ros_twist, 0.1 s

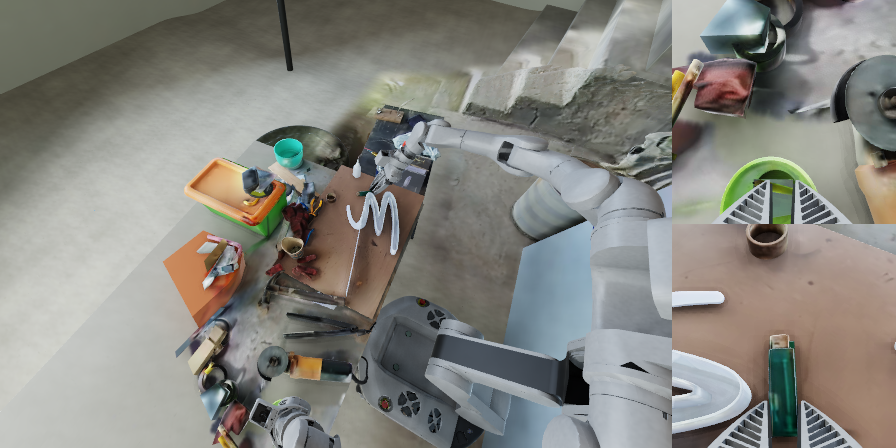R 559 -450 18, 38 30 -88, 53 -84 -6, 20. L 454 417 101, 34 4 -94, 11 -99 0, 14. Camera 338 315 1007, 25 -46 -85, -88 -47 0

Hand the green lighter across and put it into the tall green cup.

right_twist: {linear: {x: 0.001, y: -0.001, z: 0.154}, angular: {x: 0.00, y: 0.00, z: 0.00}}
right_gripper: {position: 0.013}
left_twist: {linear: {x: 0.004, y: 0.003, z: 0.173}, angular: {x: 0.00, y: 0.00, z: 0.00}}
left_gripper: {position: 0.014}
